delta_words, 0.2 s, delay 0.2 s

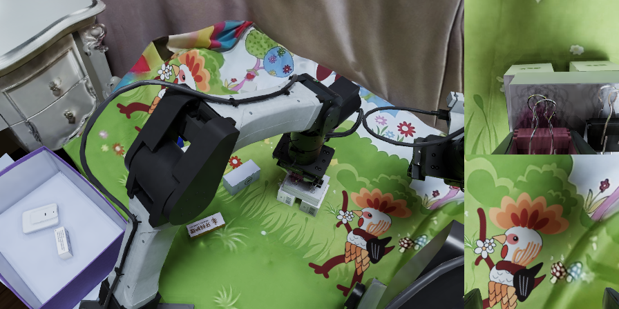R 349 500 329, 7 94 33, 97 1 -23, 71. L 143 609 406, 8 99 14, 87 1 -49, 32. Camera 698, 0 80 60, 100 0 0

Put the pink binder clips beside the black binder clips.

R tipaway 0 close 1 L up 1 away 2 tipaway 0 close 3
